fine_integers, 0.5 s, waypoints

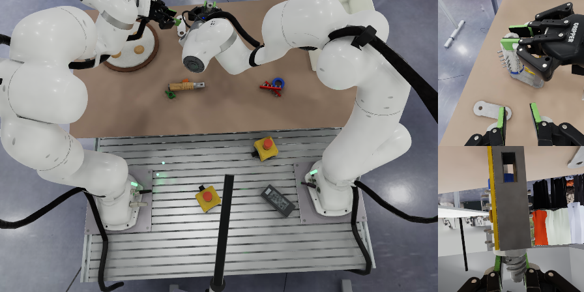R 606 14 158, 92 -18 -34, 19 98 0, 28. L 565 145 153, 26 -66 -70, -93 -36 0, 40. Camera -219 21 1083, 29 -1 -96, -6 -100 -1
60561,1362,15785,1821,19062,-1326,2827,56529,14524,15269,21116,-14410,8767,4021

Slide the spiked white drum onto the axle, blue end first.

60571,1343,15765,1823,19005,-1319,4447,56515,14518,15258,21116,-14427,8776,4028
